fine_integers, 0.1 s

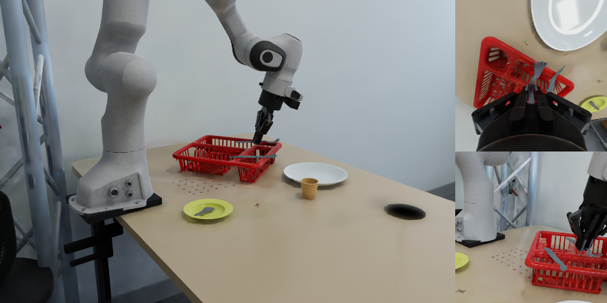R 443 -26 113, -26 18 -95, -49 -87 -3, 11. Camera -446 -1062 480, 57 77 -29, 80 -60 0
44296,-2615,11309,-29032,7620,4534,1095

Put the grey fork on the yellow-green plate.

43652,-3004,12571,-29247,7758,4689,33
